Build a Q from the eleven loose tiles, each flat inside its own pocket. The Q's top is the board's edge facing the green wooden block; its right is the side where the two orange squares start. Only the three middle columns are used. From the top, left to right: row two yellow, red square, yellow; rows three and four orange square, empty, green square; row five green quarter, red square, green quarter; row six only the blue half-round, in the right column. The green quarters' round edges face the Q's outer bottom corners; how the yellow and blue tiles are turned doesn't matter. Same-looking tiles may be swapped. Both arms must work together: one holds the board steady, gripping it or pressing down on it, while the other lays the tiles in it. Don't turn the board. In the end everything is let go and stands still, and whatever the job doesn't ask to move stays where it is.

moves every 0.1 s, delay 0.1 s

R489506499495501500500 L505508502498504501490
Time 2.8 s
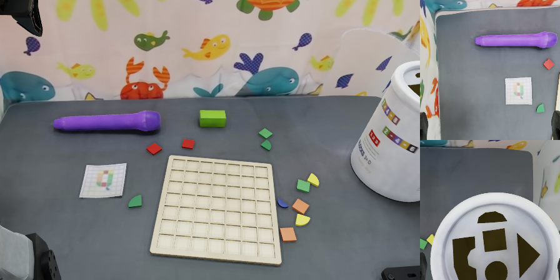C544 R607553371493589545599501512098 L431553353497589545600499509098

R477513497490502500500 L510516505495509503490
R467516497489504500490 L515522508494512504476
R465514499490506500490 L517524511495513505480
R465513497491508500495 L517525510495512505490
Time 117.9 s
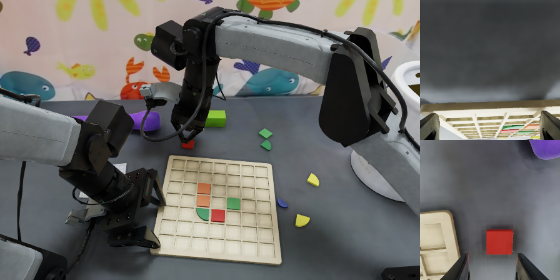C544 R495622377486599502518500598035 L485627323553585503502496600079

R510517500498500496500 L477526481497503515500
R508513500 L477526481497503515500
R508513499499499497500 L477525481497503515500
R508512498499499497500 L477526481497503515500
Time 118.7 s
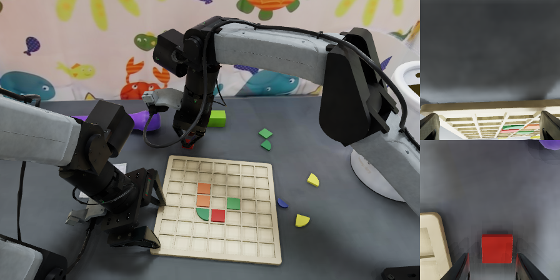C544 R496625377487599502518500598035 L485627323553585503502496600079

R504503498 L477525481497503515500
R502501499 L477526481497503515500
R500498500 L477526481497503515500
R500497501 L477526481497503515500
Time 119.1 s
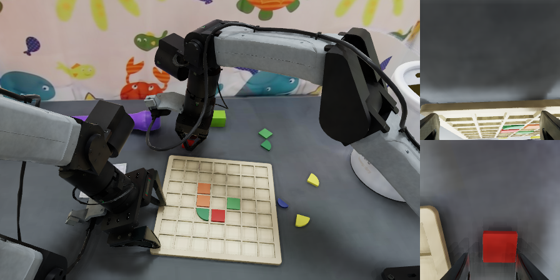C544 R497627377489599501518501598035 L485627323553585503502496600079

R500497501 L477526481497503515500
R500497501 L477526481497503515500
R499497500 L477525481497503515500
R499497500 L477526481497503515500
R499497500 L477526481497503515500
R499497500 L477526481497503515500
R499498500 L477526481497503515500
R499498500 L477526481497503515500
R499498500 L477526481497503515500
R499498500 L477526481497503515500
R499498500 L477526481497503515500
R499498500 L477526481497503515500
R499498500 L477526481497503515500
R499498500 L477526481497503515500
R499498500 L477526481497503515500
R501500502 L477526481497503515500
R502503503 L477526481497503515500
R503503503 L477526481497503515500
R503506503 L477526481497503515500
R504506503 L477526481497503515500
R503505502 L477526481497503515500
R503504501 L477526481497503515500
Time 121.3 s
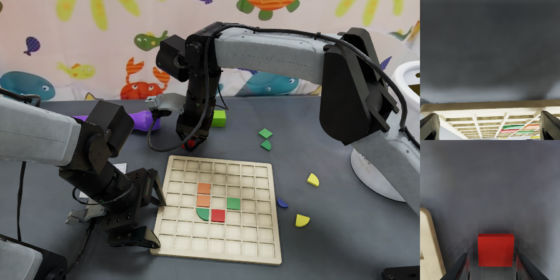C544 R498628377489599501518501598035 L485627323553585503502496600079

R502502501 L477526481497503515500
R502501501 L477526481497503515500
R502501501 L477526481497503515500
R502499501 L477526481497503515500
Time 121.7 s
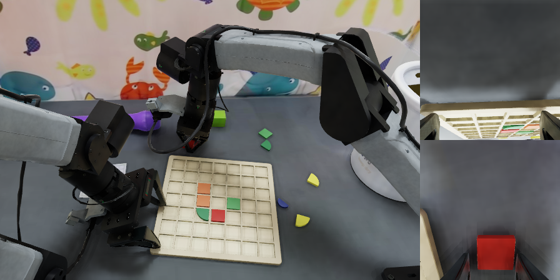C544 R498629377489599501518501598035 L485627323553585503502496600079

R501499501 L477526481497503515500
L477526481497503515500
L477526481497503515500
L477526481497503515500
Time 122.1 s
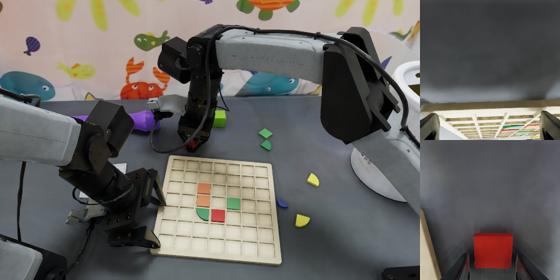C544 R498629378489599501518501598035 L485627323553585503502496600079

L477526481497503515500
R500499500500500500484 L477526481497503515500
R500499500500500500484 L477526481497503515500
R500499500500500500493 L477526481497503515500
L477526481497503515500
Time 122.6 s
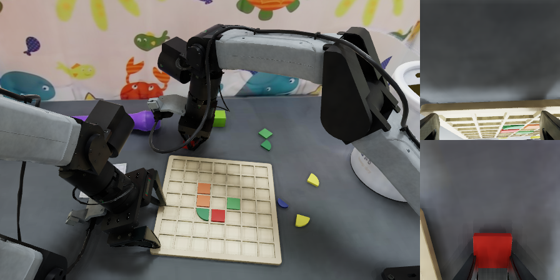C544 R498629378489599501518501598024 L485627323553585503502496600079

L477525481497503515500
L477526481497503515500
R497490502501500501506 L477526481497503515500
R495481503502500502500 L477526481497503515500
R502474494501499501500 L477526481497503515500
R509472483500498500500 L477526481497503515500
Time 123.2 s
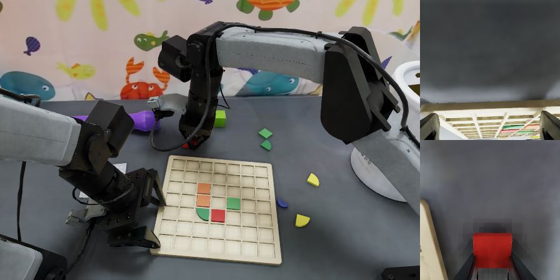C544 R499627377490600500518502598024 L485627323553585503502496600079

R513477478499498498500 L477526481497503515500
R517484472498497497500 L477526481497503515500
R521494466497497495500 L477526481497503515500
R523498461496496495500 L477526481497503515500
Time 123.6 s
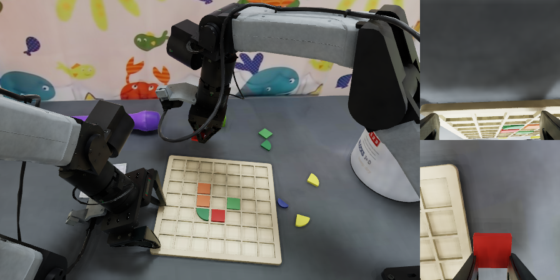C544 R507618371492600498517503598024 L485627323553585503502496600079

R513498470498497497500 L477525481497503515500
R512497470498497497500 L477526481497503515500
R516499468498497497500 L477526481497503515500
R521500462497497496500 L477526481497503515500
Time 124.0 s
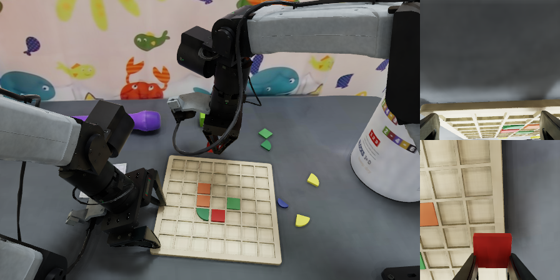C544 R514616361496600495515505599024 L485627323553585503502496600079

R514500470498497497500 L477526481497503515500
R513503471497497497500 L477526481497503515500
R515507469496497495500 L477526481497503515500
R518509466495497494500 L477526481497503515500
